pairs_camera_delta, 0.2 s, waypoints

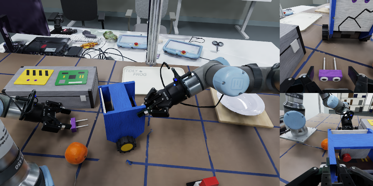R 2 67 632, -87 49 9, -28 -63 72, 13. L -291 110 760, 77 28 57, 31 62 -72, 80. Camera 642, 4 -76 -65

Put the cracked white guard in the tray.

R: position x=+0 y=+0 z=+0 grip=-13 | L: position x=-5 y=-51 z=-65 rotation rx=+0.6 ry=+0.1 rz=+0.0 grip=+1
